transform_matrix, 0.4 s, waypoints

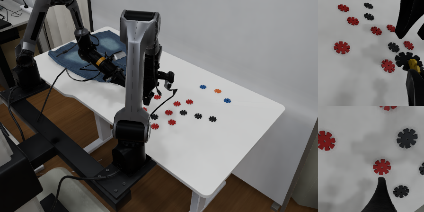R 266 -101 87, -5 9 -99, -81 -59 -2, 50. L 259 17 96, 16 -87 -46, -88 -34 33, 2. Camera -344 -717 794, 56 51 -66, 67 -74 0
right matrix: 0.585 -0.809 -0.048 0.266 -0.804 -0.587 0.092 -0.101 -0.103 -0.015 -0.995 0.087; gripper: 0.050
left matrix: 0.438 -0.884 0.164 0.259 -0.351 -0.336 -0.874 0.017 0.828 0.325 -0.457 0.096; gripper: 0.002

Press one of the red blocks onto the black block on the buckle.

right matrix: 0.808 -0.589 -0.017 0.271 -0.589 -0.808 -0.006 -0.071 -0.010 0.015 -1.000 0.037
left matrix: 0.640 -0.737 0.218 0.249 -0.183 -0.422 -0.888 0.067 0.746 0.529 -0.405 0.105; gripper: 0.000
